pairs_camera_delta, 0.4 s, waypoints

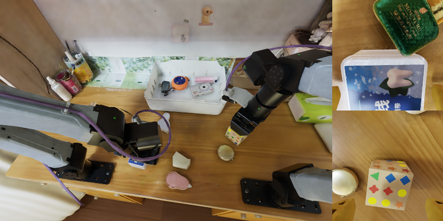R 253 37 505, -2 50 87, 72 -59 36, 68. L -89 149 546, 13 41 90, 96 16 -21, 90. Camera 543, -8 -59 -81

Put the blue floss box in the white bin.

R: position x=+8 y=+15 z=-6 rotation rx=+2.3 ry=+2.8 rz=+6.8 grip=+1 | L: position x=+0 y=+0 z=+0 grip=+1
